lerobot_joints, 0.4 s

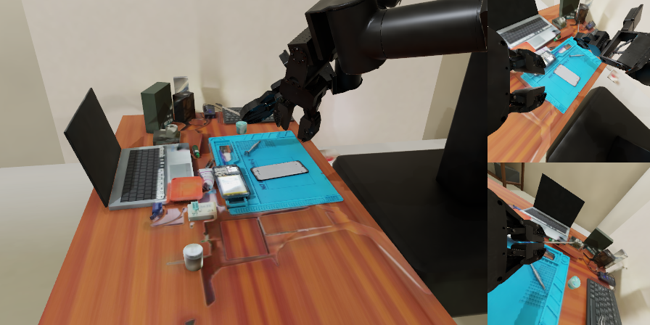R joints -3 -22 53 -74 -93 -48 -21, 427 -237 125, 81 -22 -55, -58 -49 -65, 3. L joints -30 38 -61 -94 -31 -4 -59, 354 41 199, -1 -45 -89, -70 64 -31, 32. Camera 571 820 555, -11 -87 -48, -99 13 -1
{"right_j1.pos": -3.0, "right_j2.pos": -21.8, "right_j3.pos": 53.1, "right_j4.pos": -74.1, "right_j5.pos": -93.3, "right_j6.pos": -47.8, "right_j7.pos": -21.1, "right_grip.pos": 3, "left_j1.pos": -30.5, "left_j2.pos": 38.0, "left_j3.pos": -61.0, "left_j4.pos": -93.8, "left_j5.pos": -30.5, "left_j6.pos": -4.1, "left_j7.pos": -59.2, "left_grip.pos": 38}

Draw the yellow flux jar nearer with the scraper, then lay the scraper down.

{"right_j1.pos": -2.9, "right_j2.pos": -23.5, "right_j3.pos": 64.2, "right_j4.pos": -65.0, "right_j5.pos": -75.7, "right_j6.pos": -49.3, "right_j7.pos": -18.9, "right_grip.pos": 0, "left_j1.pos": -30.5, "left_j2.pos": 38.0, "left_j3.pos": -61.0, "left_j4.pos": -93.8, "left_j5.pos": -30.5, "left_j6.pos": -4.1, "left_j7.pos": -59.2, "left_grip.pos": 39}
